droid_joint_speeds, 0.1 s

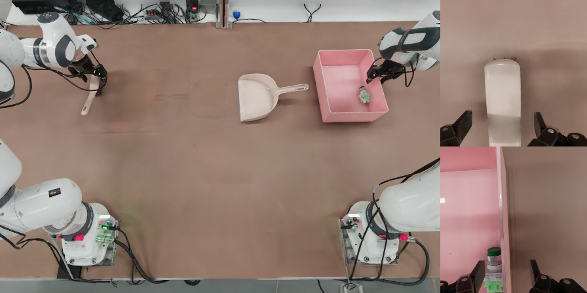R joints -4 23 -10 -119 13 142 -22, 577 -653 75, 1 6 -100, 1 -100 -6, 56. L joints 20 32 -15 -109 13 141 -1, 617 599 41, -2 0 -100, -1 -100 0, 76. Camera -94 21 1044, 36 1 -93, 0 -100 -1

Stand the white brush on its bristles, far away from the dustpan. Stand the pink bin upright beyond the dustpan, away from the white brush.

[0.00, 0.00, 0.00, 0.00, 0.00, 0.00, 0.00, 0.33, 0.00, 0.00, 0.00, 0.01, 0.00, -0.01, 0.00, 0.10]
